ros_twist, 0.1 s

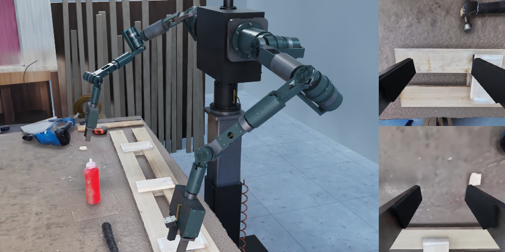R 610 -384 108, 25 -1 -97, -2 -100 0, 62. L 457 627 130, 29 0 -96, -2 -100 -1, 80. Base. Head 0 55. Camera 746 1636 878, -29 -89 -34, -95 31 0

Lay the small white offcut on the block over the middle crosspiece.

right_twist: {linear: {x: 0.032, y: -0.270, z: -0.039}, angular: {x: -0.02, y: 0.03, z: -0.27}}
right_gripper: {position: 0.061}
left_twist: {linear: {x: 0.000, y: 0.000, z: 0.000}, angular: {x: 0.00, y: 0.00, z: 0.00}}
left_gripper: {position: 0.080}
cmd_vel: {linear: {x: 0.000, y: 0.000}, angular: {z: 0.00}}
head: {pan: 0.00, tilt: 0.00}
